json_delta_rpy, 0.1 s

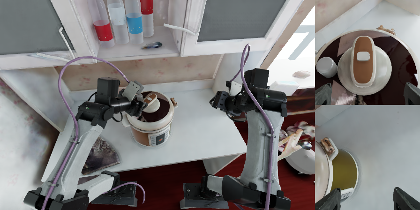R 284 -239 364, 60 20 -78, -16 -92 -36, 50. L 300 100 356, 65 -52 -55, -63 -77 -2, 69. Camera -103 9 823, 63 2 -78, 3 -100 0

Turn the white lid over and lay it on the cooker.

{"right": {"grip": 0.55}, "left": {"rotation": {"roll": 0.1, "pitch": 0.2, "yaw": 0.0}, "grip": 0.78}}
